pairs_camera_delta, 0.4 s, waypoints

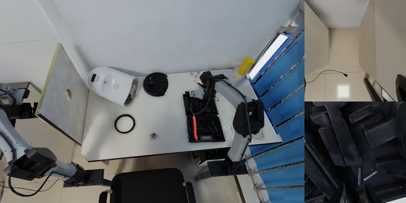R 325 23 992, 3 52 86, 35 -81 48, 21. L -565 44 744, -1 4 100, 100 -7 1, 98. Camera 956, -1 -51 -86

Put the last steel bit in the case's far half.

R: position x=-145 y=+56 z=-50 rotation rx=-0.1 ry=+0.9 rz=+1.2 grip=+1 | L: position x=+0 y=+0 z=+0
